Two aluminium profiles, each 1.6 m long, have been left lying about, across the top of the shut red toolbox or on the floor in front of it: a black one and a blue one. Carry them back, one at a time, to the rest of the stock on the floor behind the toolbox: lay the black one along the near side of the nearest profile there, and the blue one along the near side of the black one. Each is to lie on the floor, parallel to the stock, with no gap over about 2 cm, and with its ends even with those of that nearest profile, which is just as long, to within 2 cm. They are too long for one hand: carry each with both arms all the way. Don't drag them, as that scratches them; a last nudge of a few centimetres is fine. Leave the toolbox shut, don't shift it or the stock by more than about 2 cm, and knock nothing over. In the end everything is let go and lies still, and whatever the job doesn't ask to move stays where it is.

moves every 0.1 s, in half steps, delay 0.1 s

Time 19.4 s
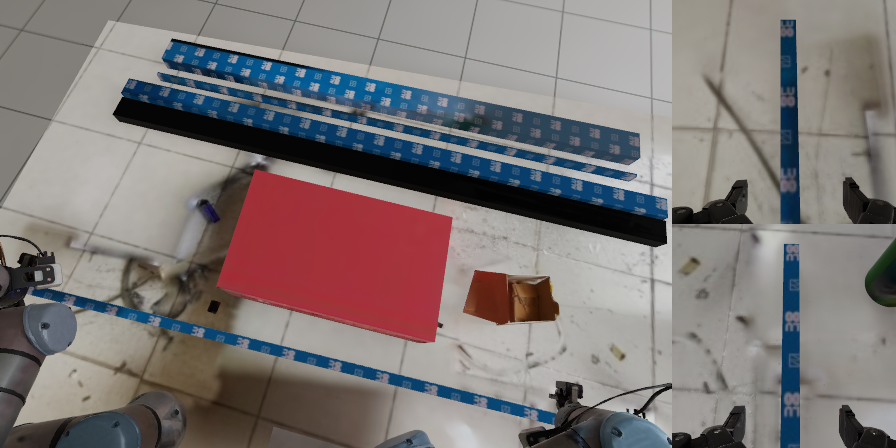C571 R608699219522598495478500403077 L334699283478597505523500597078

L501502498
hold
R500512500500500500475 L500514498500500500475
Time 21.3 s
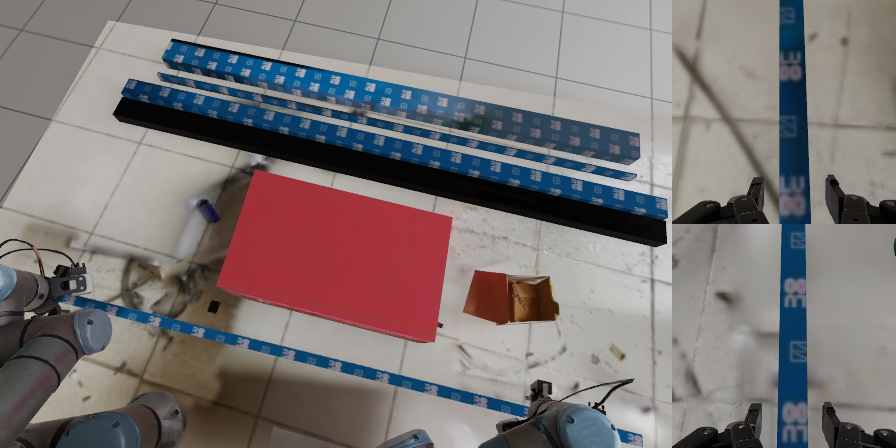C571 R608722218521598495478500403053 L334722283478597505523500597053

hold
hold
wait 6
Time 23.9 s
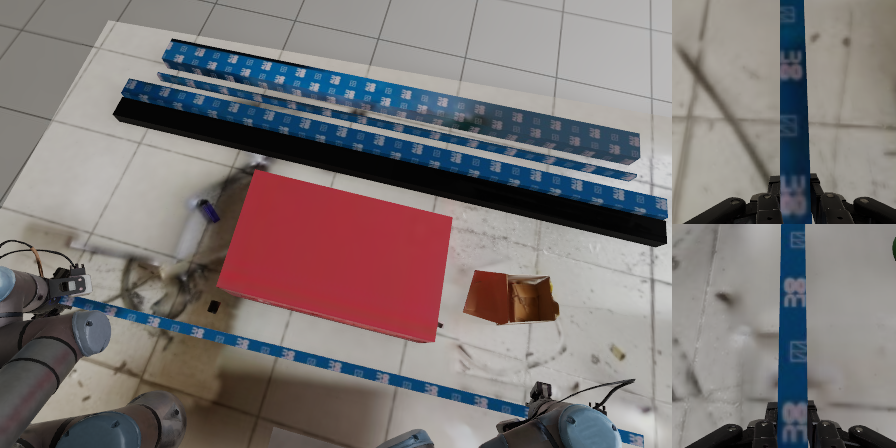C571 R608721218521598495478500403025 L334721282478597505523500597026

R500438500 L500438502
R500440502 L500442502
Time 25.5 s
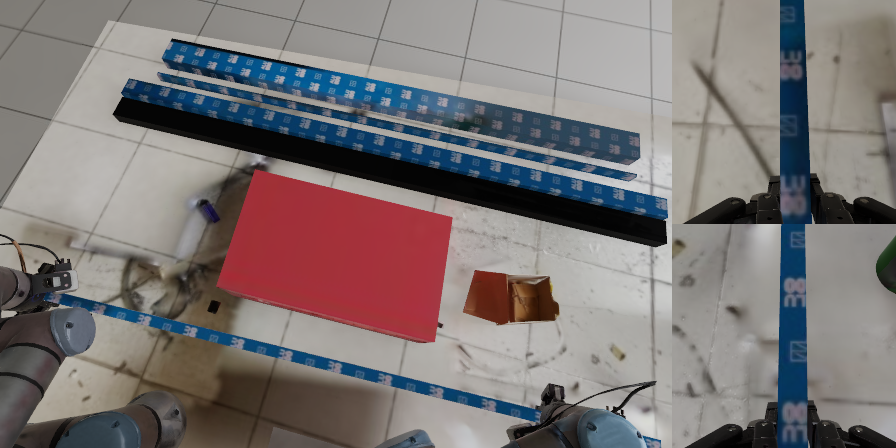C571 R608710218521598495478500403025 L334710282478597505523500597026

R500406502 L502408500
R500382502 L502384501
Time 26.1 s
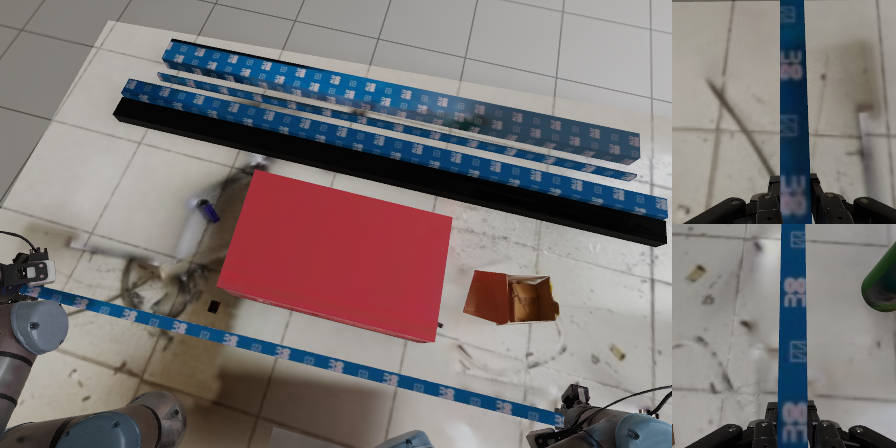C571 R608691220521598495478500403025 L335691284478597505523500597026

R558384630 L561384633
R570416653500502500490 L574418659
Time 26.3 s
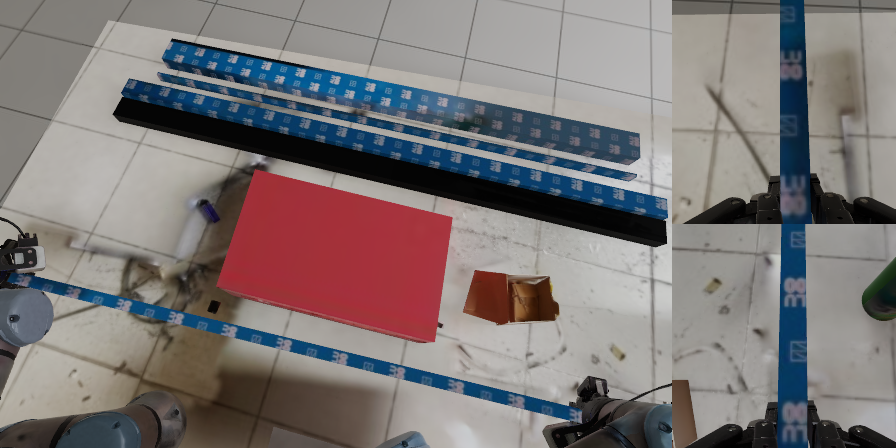C571 R612679227521598495478500403025 L338680291478597505523500597026

R576450668 L581450678
R580472676 L585474687
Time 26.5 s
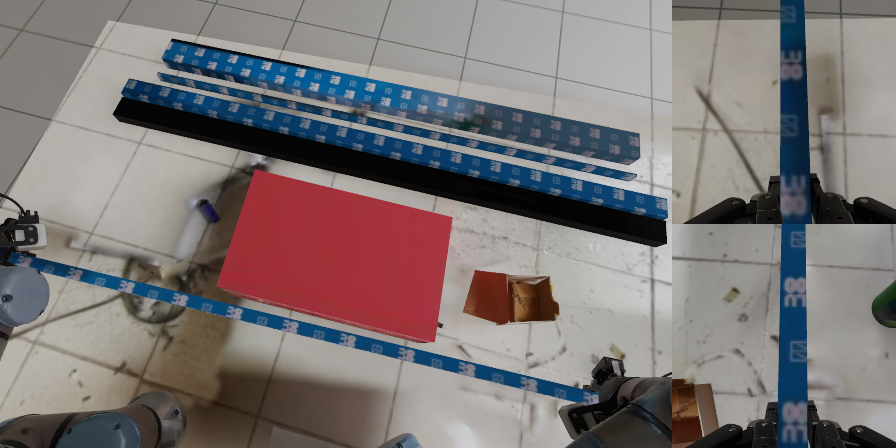C571 R615676234521598495477500403025 L341676299478597505523500597026

R583488679 L586488693500502500490
R583496681 L589496696
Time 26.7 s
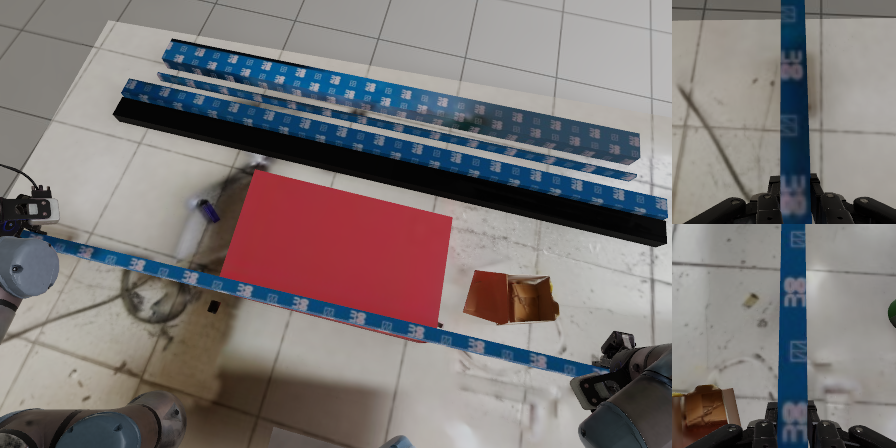C571 R621673246521598495477500403025 L347674313478597505523500597026

R583500681500502498490 L590500698
R583502681 L590502698
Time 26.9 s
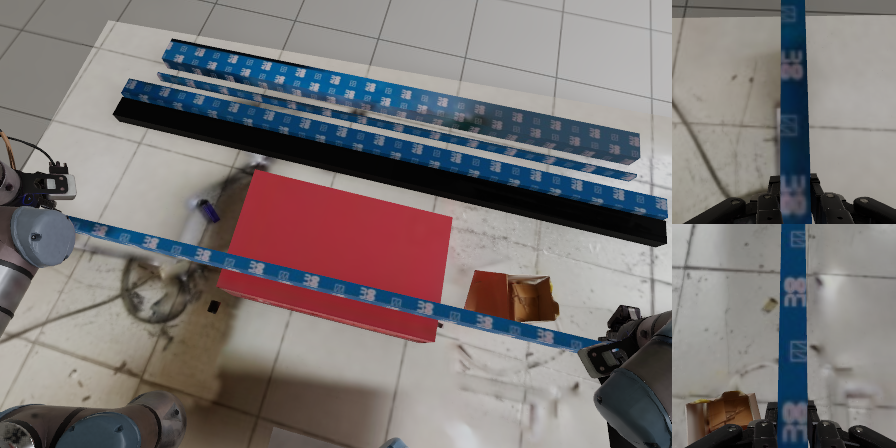C571 R625673254521598495477500403025 L351673321478597505523500597026

R583502681 L590502700
R583502679500504498490 L590502698500502500490
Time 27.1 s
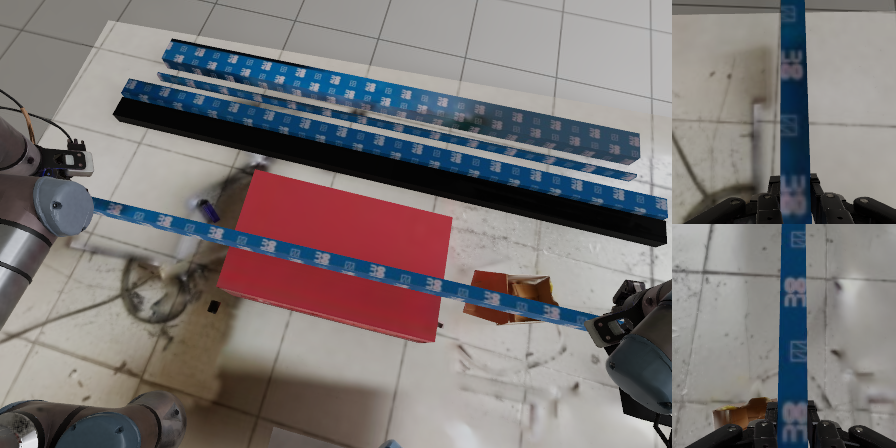C571 R630673265521598494476500403025 L357673333478597505524500597026

R583502679 L590504698
R583502679 L588504698
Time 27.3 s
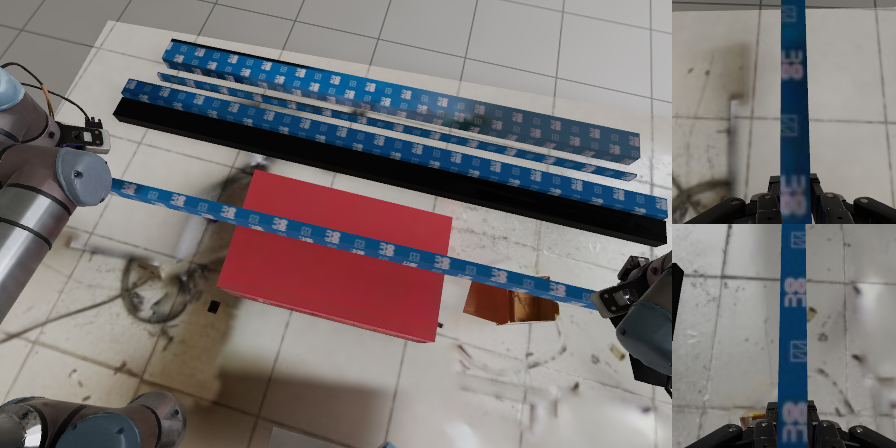C571 R636673278522597494476500403025 L363673348478597506524500597026

R583504681 L590504698500504500490
R584504683 L590504698
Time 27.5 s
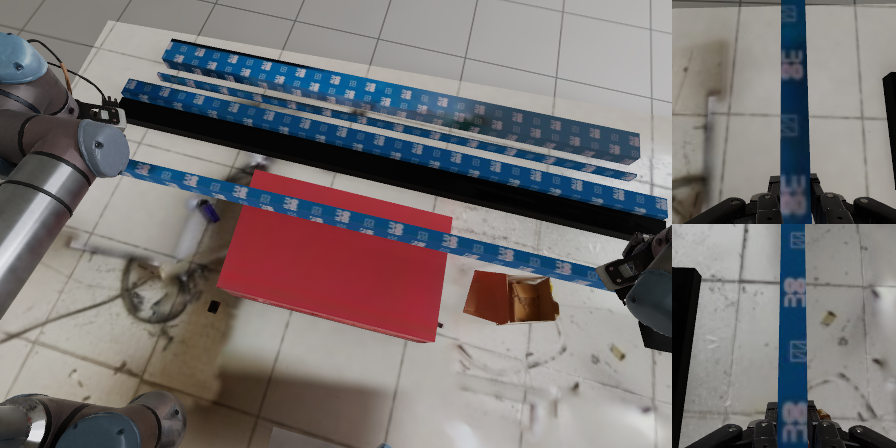C571 R640673286522597494475500403025 L367673357478597506524500597026

R584516683 L589516696
R584526685 L589526694
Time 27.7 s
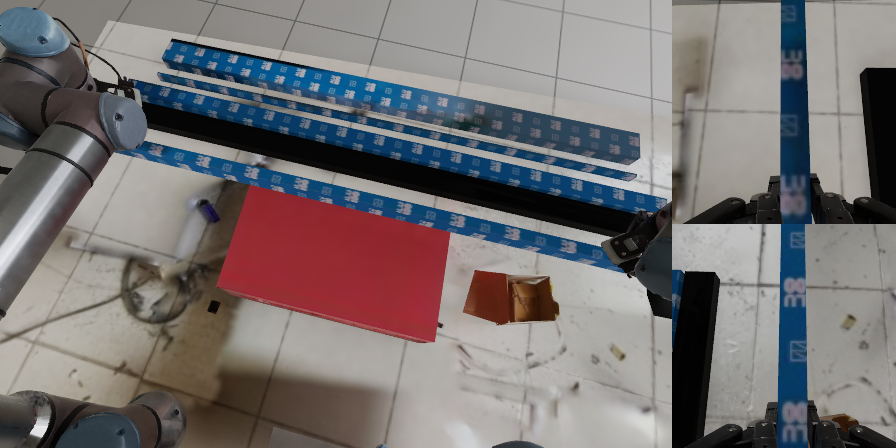C571 R645673297522597494475500403025 L373673369479597506525500597026

R577562672 L581562680
R572594659 L575596665
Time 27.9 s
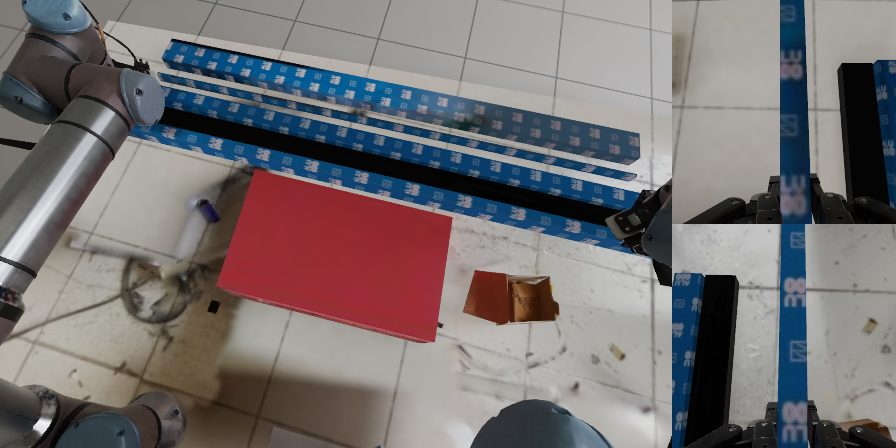C571 R650674308522597494475500403025 L378674380479598506526500597026

R555626624 L557628628
R541648595 L543650594
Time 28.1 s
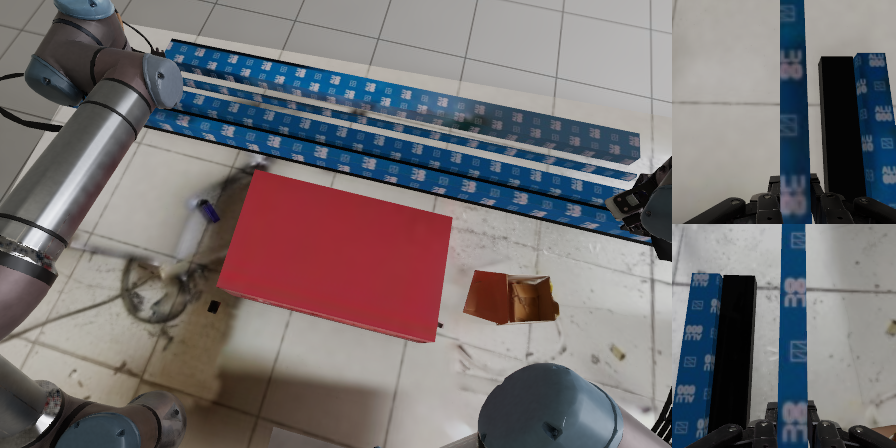C571 R654679318522597494475500403025 L383679391479598506526500597026

R526648561 L528648561
R516640537 L515640535
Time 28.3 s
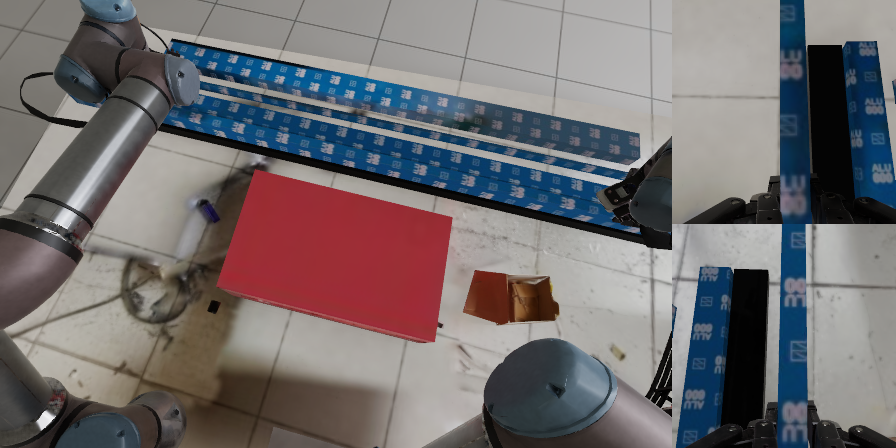C571 R657687324522597494475499403025 L385687397479598506526500597026

R507614521 L509616518
R502592510 L502594508
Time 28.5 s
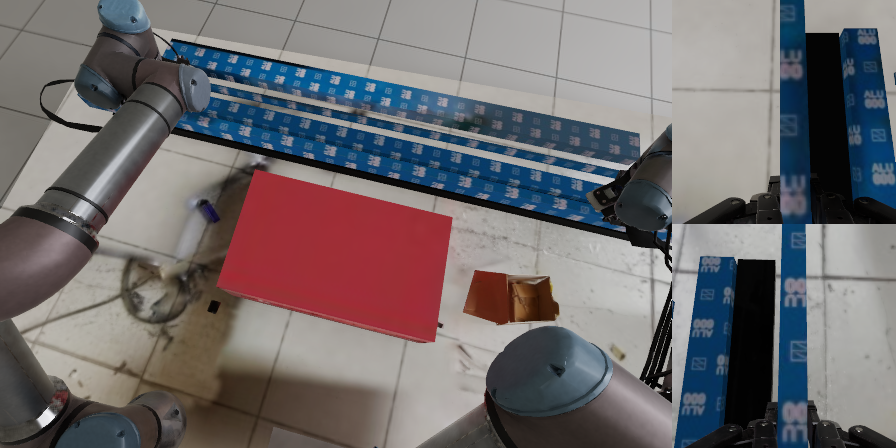C571 R659697327522597494475500403025 L387697400479598506526500597026

R501562504 L500564502
R500538502 L500540500
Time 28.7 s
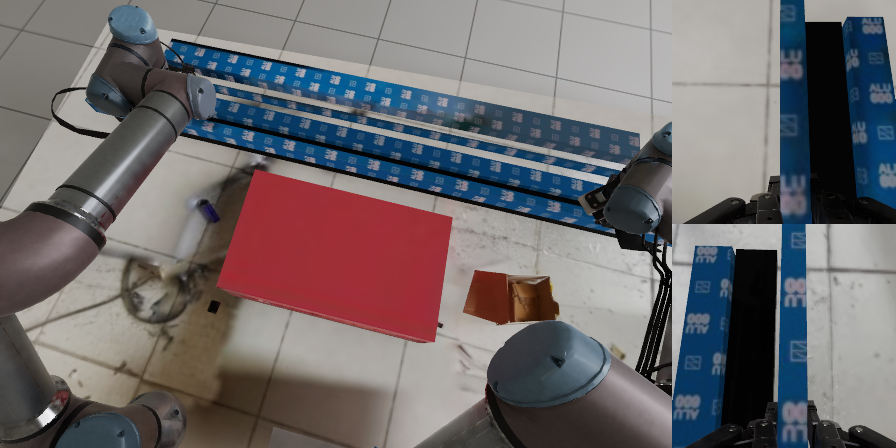C571 R659701327522597494475500403025 L387701400479598506526500597026

R500522502 L500524500
R500512500 L500514498
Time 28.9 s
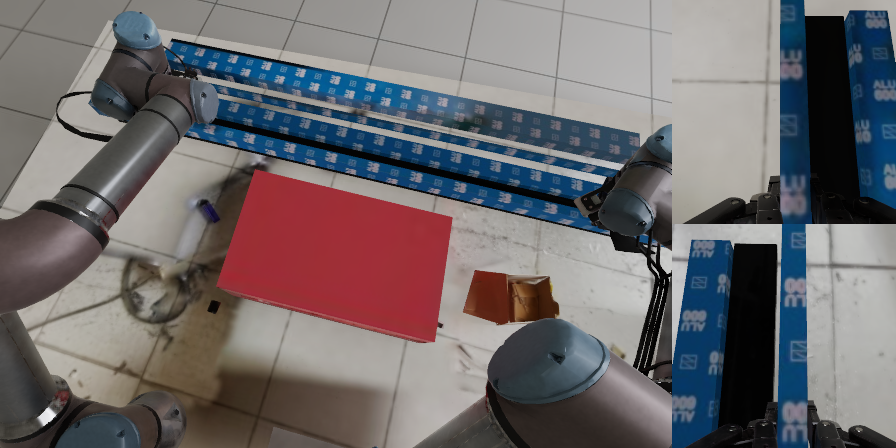C571 R659704328522597494475500403025 L387704400479598506526500597026

R498508500 L500510498
R498506500 L500508498
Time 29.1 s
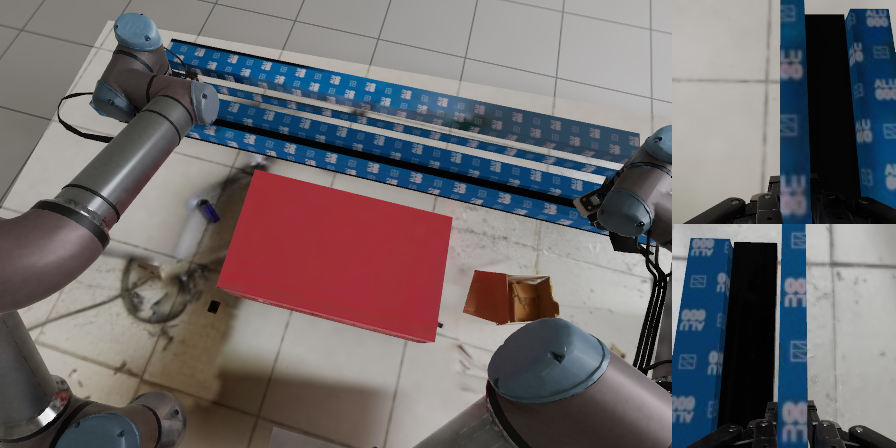C571 R659704328522597494475500403025 L387704400479598506526500597026

R498504500 L500506498
R499504502 L500506500
L500506500
L500504500
hold
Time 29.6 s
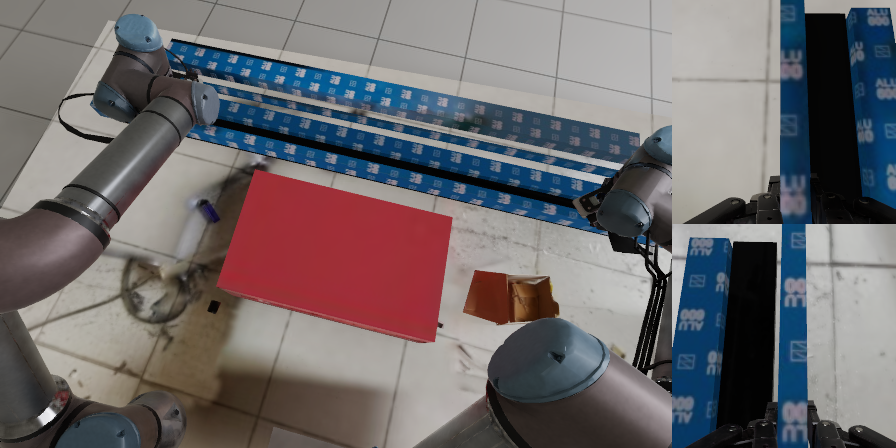C571 R659705327522597494475499403025 L387705400479597506526500597026

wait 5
R498512499 L498514499
R497524497 L496526499
R495548497 L495548497
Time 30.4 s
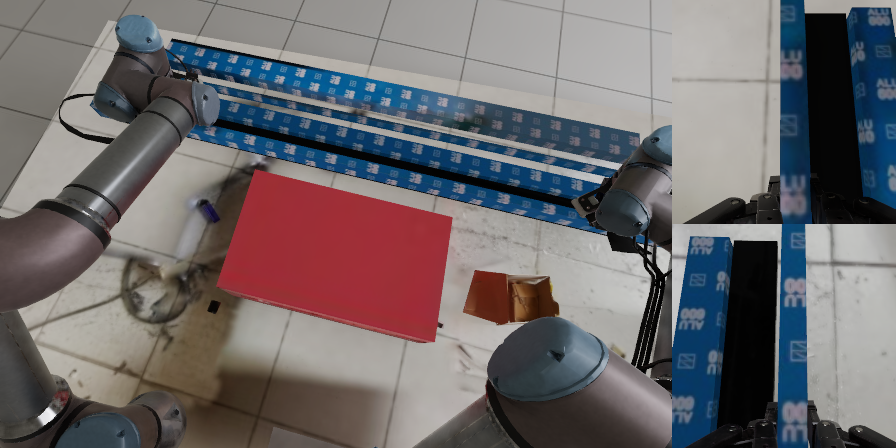C571 R659705328522597494475500403025 L387706400478597506526500597026

R495568495 L495568497
R495576497 L495574497
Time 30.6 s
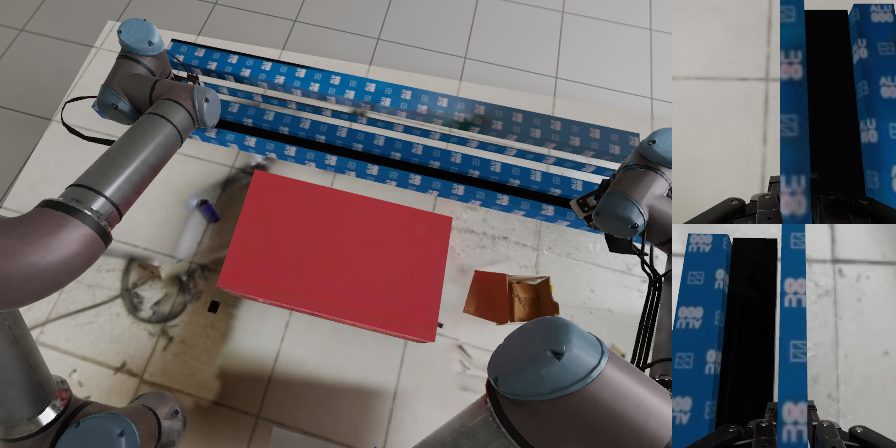C571 R659708328522597494475500403025 L387708400478597506526500597026

R495578497 L496576499
R497570497 L498568499
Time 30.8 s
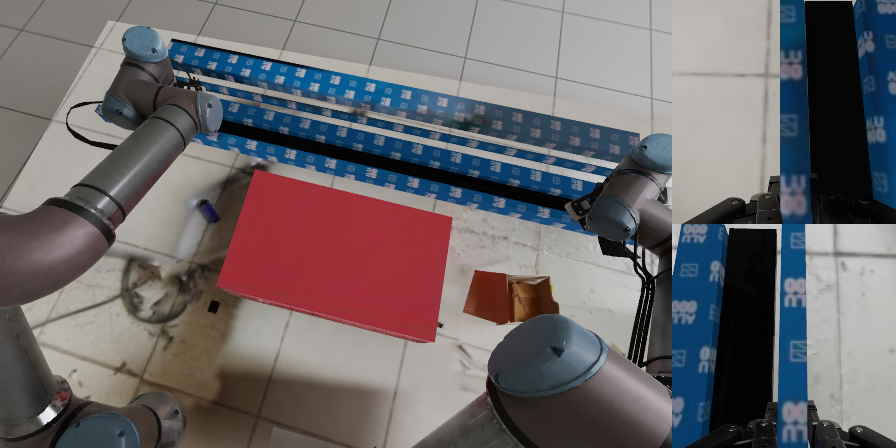C571 R658712328522597494475500403025 L387712400478597506526500597026

R497562497 L498560499
R498548499 L498546499
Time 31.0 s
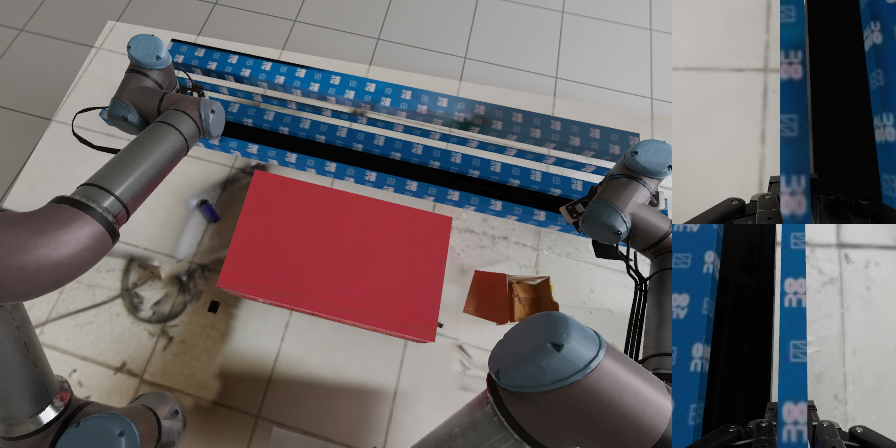C571 R658717328522597494475500403025 L386718400478597506526500597026

R498538499 L498536499
R500526498 L498524500
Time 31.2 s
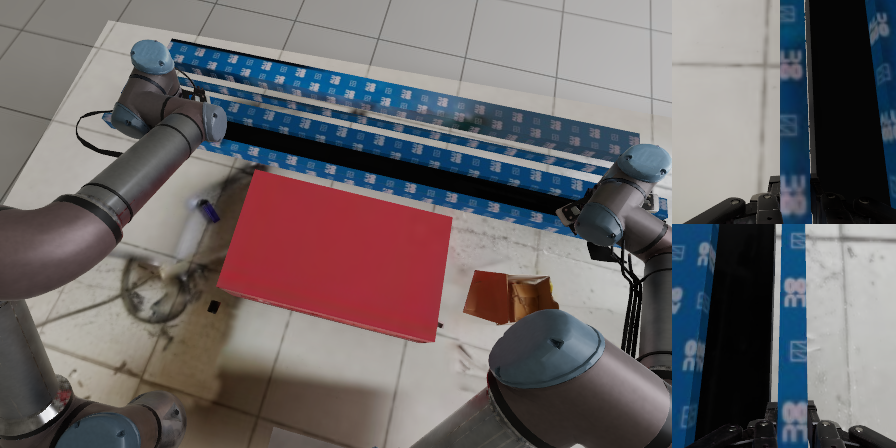C571 R658719328522597494475500403025 L386720400478597506526500597026

R500516498 L498514500
R500510498 L500508500
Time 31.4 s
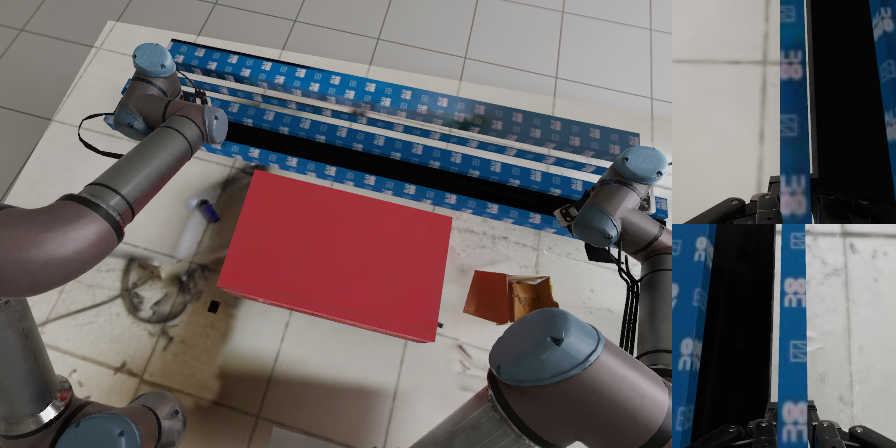C571 R658721328522597494475500403025 L386722400478597506526500597026

R500504498
hold
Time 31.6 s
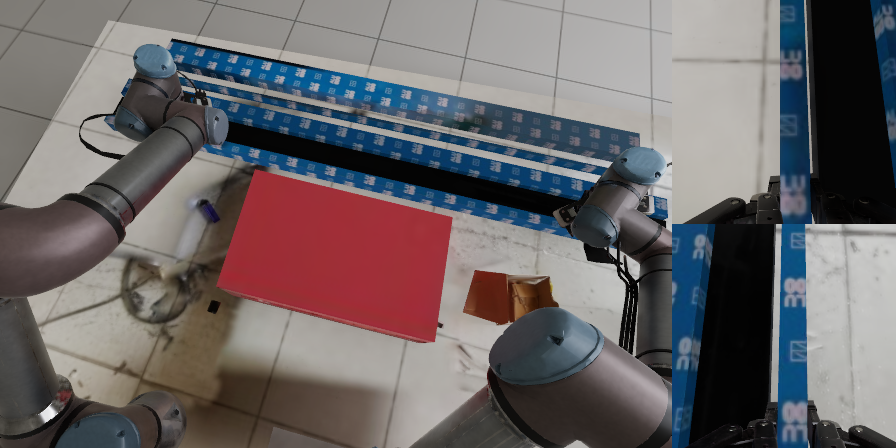C571 R658722328522597494475500403025 L386722400478597506526500597026

hold
hold
R500500498500502502540 L498498500500500500540
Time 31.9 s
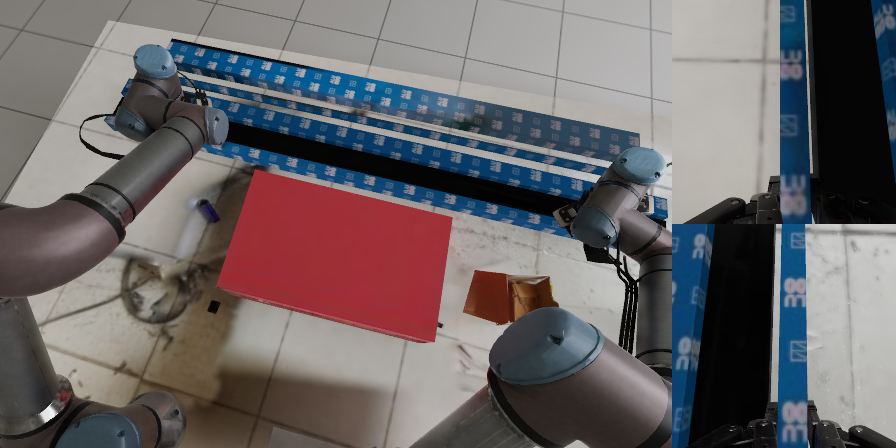C571 R658722328522597494475500403025 L386722400478597506526500597026

R500500498500502502540 L498498500500500500540
R500492498500502502540 L498490500500500500540
